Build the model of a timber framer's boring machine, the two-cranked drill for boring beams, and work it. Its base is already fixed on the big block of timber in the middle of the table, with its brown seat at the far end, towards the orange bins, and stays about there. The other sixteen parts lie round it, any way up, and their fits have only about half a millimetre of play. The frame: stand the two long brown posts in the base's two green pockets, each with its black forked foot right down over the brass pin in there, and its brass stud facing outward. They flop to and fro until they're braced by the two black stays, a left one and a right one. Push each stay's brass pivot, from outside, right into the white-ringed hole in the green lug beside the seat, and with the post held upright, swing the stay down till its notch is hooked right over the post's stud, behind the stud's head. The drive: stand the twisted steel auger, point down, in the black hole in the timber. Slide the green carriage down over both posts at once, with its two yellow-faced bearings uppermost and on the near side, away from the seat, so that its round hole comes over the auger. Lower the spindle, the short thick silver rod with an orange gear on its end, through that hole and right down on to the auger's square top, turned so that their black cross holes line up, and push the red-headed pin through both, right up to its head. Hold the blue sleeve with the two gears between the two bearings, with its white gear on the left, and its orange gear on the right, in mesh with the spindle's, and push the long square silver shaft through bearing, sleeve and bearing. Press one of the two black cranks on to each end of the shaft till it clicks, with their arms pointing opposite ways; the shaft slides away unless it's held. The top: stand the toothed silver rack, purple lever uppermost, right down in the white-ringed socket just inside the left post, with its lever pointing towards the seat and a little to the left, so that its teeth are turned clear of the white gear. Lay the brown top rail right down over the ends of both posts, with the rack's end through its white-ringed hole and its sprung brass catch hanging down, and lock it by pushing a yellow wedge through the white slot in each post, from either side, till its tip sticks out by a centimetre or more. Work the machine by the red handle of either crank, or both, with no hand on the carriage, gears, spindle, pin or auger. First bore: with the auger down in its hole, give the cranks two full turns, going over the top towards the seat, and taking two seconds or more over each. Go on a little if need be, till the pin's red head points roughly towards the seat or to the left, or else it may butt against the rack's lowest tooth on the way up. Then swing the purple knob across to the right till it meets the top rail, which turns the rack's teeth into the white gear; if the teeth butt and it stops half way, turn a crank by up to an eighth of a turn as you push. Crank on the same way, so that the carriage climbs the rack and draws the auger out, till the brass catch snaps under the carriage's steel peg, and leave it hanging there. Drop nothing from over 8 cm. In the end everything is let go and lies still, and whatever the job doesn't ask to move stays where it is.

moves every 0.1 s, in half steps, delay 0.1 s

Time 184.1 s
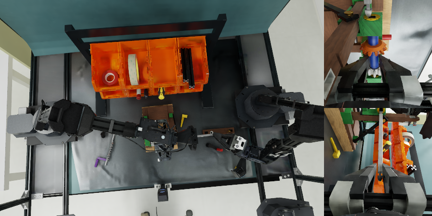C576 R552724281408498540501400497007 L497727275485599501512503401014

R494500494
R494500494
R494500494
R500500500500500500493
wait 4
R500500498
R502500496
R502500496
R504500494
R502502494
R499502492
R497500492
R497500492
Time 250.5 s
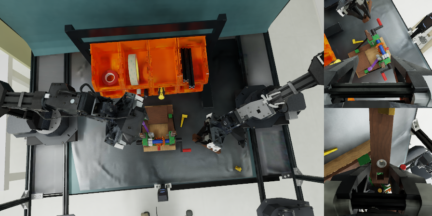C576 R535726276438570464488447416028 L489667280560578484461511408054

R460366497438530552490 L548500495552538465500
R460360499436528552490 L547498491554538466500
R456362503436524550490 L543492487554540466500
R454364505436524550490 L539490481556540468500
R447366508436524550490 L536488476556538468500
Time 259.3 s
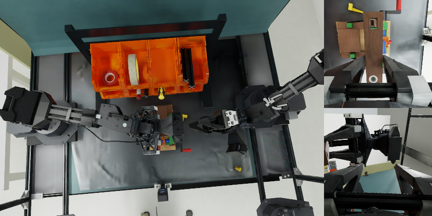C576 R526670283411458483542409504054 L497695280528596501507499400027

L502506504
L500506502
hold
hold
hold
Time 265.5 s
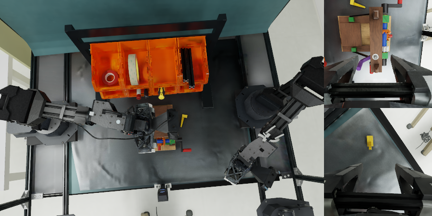C576 R578739248515597481444493417054 L493691281527596501509498400055

R523516510509496491500
R512506507504498494500
R510504505
R508502503
R508502503
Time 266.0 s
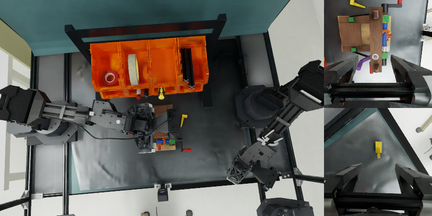C576 R581742249519597486446499416054 L493691281527596501509498400055

R508502503
R506502502
R504500502
hold
hold
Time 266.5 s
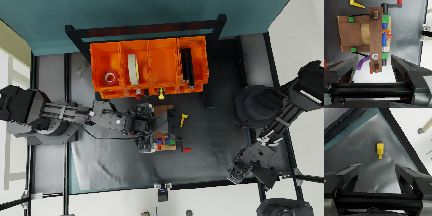C576 R582742249521597487446500416054 L493691281527596501509498400055

hold
hold
R504518494500500500465
R509536491500498500465
R511546489500496500478
R511548491500498500495
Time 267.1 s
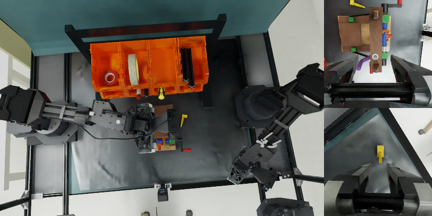C576 R583746248521597487447501415022 L493691281527596501509498400055

R508538495
R506530496
R504520496
R502514496
R502508500
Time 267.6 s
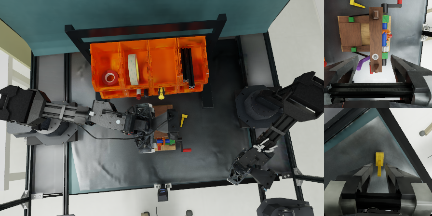C576 R585753247521597487447500415020 L493691281527596501509498400055

R502504502
hold
hold
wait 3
R500500502500498500480
R498500500500498500480
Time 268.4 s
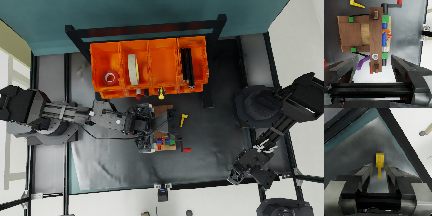C576 R585754247521597487447500415014 L493691281527596501509498400055

R498500500500500500492
hold
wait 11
R490468495498502502496 L502504504508490495500
R483436491496506504496 L505506510517482491500
R455416483487526509496 L509498509525474482500
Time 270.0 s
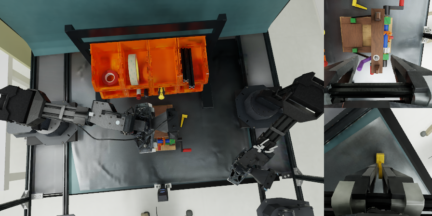C576 R585752247522597488448501415004 L494690282529596504512501401055

R433414477483544513496 L516490505530470474500
R411418480479560515496 L522468497533470460500
R401416481475568516496 L528454494533470450500
R393412487471572516496 L529436480530476440500
R392410493469572516496 L530426470529482434500
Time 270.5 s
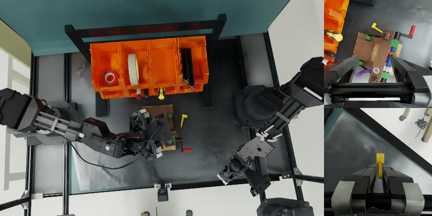C576 R570736244506596471420488442004 L499683281550580533539513409055

R394408501467572516496 L525418456523492431500
R399408507467570514496 L520416445519498433500
R403402515465568514496 L531434460512502447500
R404400522463568512496 L542452479509504460500
R406396530461568513496 L532480496507502480500
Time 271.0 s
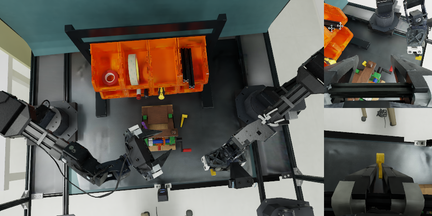C576 R549719247479587455403475496004 L504665271579544543548500412055

R409390536459568513496 L522500505507500492500
R413380544457566515496 L514512505
R414374552455566515496 L512514507
R420368561451564517496 L509516509504496502500
R427364567451562519496 L509518509504496504500
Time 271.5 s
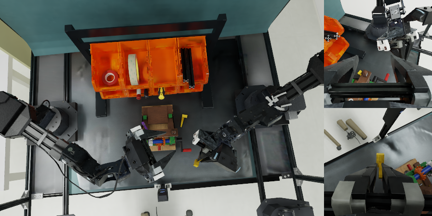C576 R531698257450571450417478552004 L507662270583538542546497411055

R437360572448560521496 L508516507
R447362575450556521496 L504508504
R459376569454546521496
R470388564461540519496
R483424537475524514496
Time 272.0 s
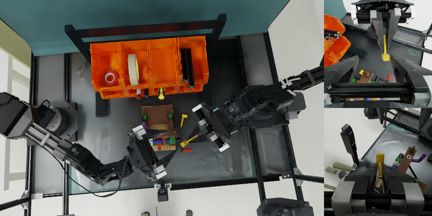C576 R521675273424548456448496585004 L508664271581538544547499412055

R491452517487510511496
R494470504495502508496
R494474504497502508496
R494474504497502508496
R494476504497502508496
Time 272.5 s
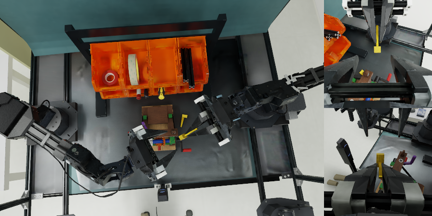C576 R520669276420543458454501589004 L508664271581539544548499412055

R496480502498502506496
R496488500
R498494500
hold
hold
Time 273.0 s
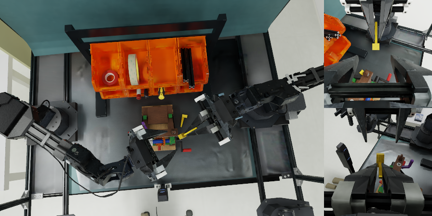C576 R519667276419540458455500589004 L508664271581538544548499412055

hold
L516508505500502500485
L531516512500502500485
L541520521500502500491
L540520525
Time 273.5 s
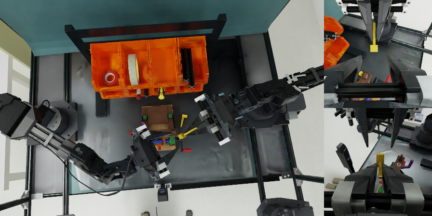C576 R519667276419540458455501589004 L511666272582538543547499412041

L533514520
L525508514
L516506507
L510502505
L506500502
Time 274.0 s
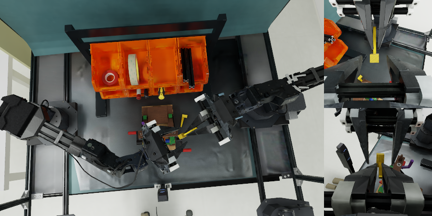C576 R519667276418540458455501589004 L517669276582539543547499412041

L504498502
L502496502
hold
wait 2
L500496502
L498496500
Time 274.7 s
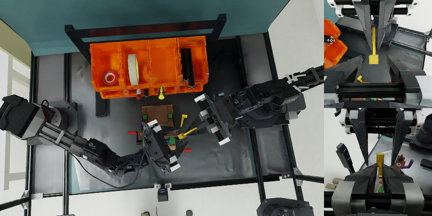C576 R519667276418540458455501589004 L517669276582539543547499411041

hold
L500498502500498500460
L500498502500498500460
L500498500500500498473
L500502500500500500487
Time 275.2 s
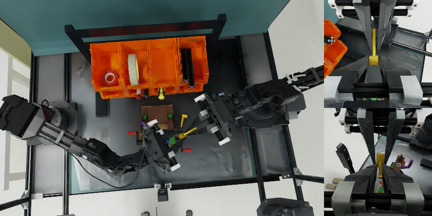C576 R519667276418540458455501589004 L517669276582538543547499412013

L500502500500500500487
L500502500500500500487
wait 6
R500502500500500500514
R500502500500500500512
R500502500500500500508
hold
hold
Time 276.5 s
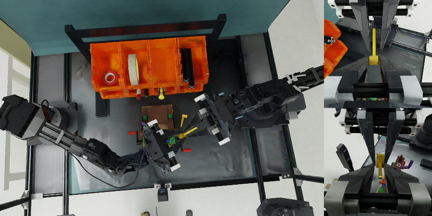C576 R519666276418540458455501589015 L518669276582538543547499412013

hold
R523500512502500498500 L500500500
R545500523502500496500 L502498500
R518508533505504488500
R479520541509510483500 L502496500
R437544540512512477500 L502494500
R413560536514514475500 L502494498
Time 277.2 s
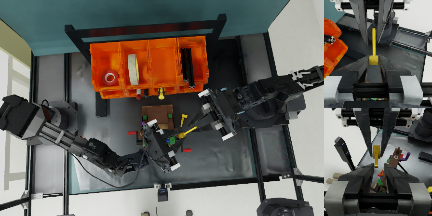C576 R521668280421547461456501590015 L517669277581539544548499412013

R405568546514516477540 L504494494
R408568558511520481539 L507492490502506496490
R500500500500500500524 L500500500500500500490
R500500500500500500505 L500500500
R508486503
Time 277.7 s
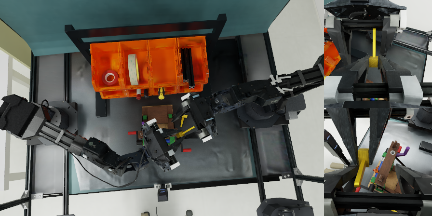C576 R512676281426557465458501591055 L517670277580540544548499412013

hold
hold
R520496507 L502500496500502500490
R541494513
R561484516
R567480521
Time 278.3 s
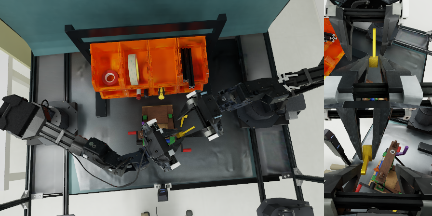C576 R516673282425556465458501591055 L517670277580540544548499413013

R547488513 L491498491492492499490
R524500508 L483502485482482501490
R508508505 L469504482468466504490
R504510502 L461510477462458505490
R504508502 L450530473455452511490
